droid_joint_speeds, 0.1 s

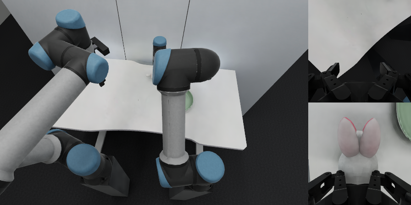R joints -172 -49 91 -131 -90 96, 645 -26 49, -1 0 -100, -100 -3 1, 38. L joints -205 -118 115 -88 -91 18, 325 246 385, 0 -1 -100, -68 -74 1, 85. Camera -161 -28 1006, 52 1 -85, 5 -100 1

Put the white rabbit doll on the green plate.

[0.00, -0.12, -0.02, 0.14, 0.00, 0.00, 1.00, 0.00, 0.00, 0.00, 0.00, 0.00, 0.00, 0.00]
